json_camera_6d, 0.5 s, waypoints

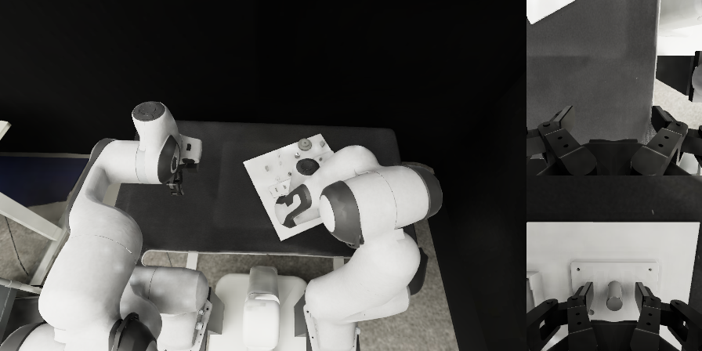R 131 133 1223, -1 49 87, -92 35 -20, 48. L -251 13 972, 0 47 88, -3 88 -47, 85. Camera 1177, 1 -48 -88
{"right": {"position": [0.131, 0.133, 1.223], "rotation": [0.401, 0.801, -0.444, -0.916, 0.347, -0.199], "gripper": 0.048}, "left": {"position": [-0.251, 0.013, 0.972], "rotation": [1.000, 0.028, -0.011, -0.030, 0.881, -0.472], "gripper": 0.085}}

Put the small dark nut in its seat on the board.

{"right": {"position": [0.130, 0.103, 1.177], "rotation": [0.401, 0.803, -0.441, -0.916, 0.349, -0.199], "gripper": 0.048}, "left": {"position": [-0.251, 0.013, 0.972], "rotation": [1.000, 0.028, -0.011, -0.030, 0.881, -0.472], "gripper": 0.085}}
